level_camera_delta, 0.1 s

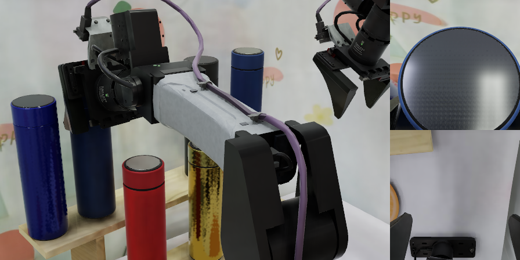R 303 325 961, -26 89 37, 81 -1 58, 87. L -170 285 788, -63 27 73, 76 0 65, 64. Camera 631, 0 36 93, 100 0 0

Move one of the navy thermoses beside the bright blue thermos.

R500500500 L496509497501501500459
